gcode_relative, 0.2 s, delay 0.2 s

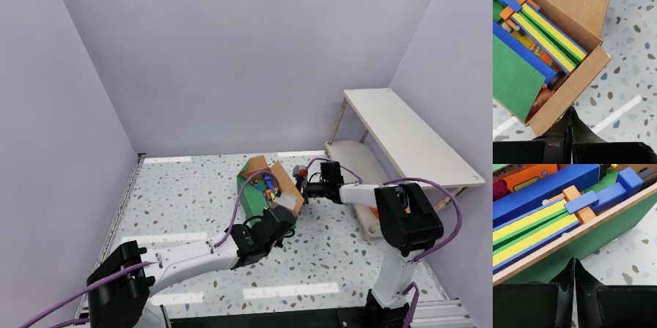R 411 -117 79, 26 90 -35, 96 -28 -1, 0. L 247 -48 151, 68 -45 -58, -55 -84 0, 0. Camera -89 68 812, 68 -4 -73, -6 -100 0

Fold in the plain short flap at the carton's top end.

T2 G91 G1 X23.3 Y6.4 Z-7.0 A0.0 B-0.1 C-0.1 S0.0
